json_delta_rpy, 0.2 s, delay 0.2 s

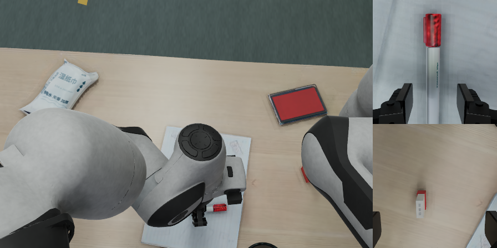R 360 -254 245, 0 0 -100, -37 93 0, 85. L 301 -7 53, -3 0 -100, -97 -22 3, 38. Camera 21 -21 1037, 43 6 -90, 13 -99 0

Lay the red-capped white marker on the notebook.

{"left": {"position": {"x": 9.4, "y": 34.4, "z": 30.9}, "rotation": {"roll": -0.1, "pitch": -0.2, "yaw": -0.1}, "grip": 0.60}}
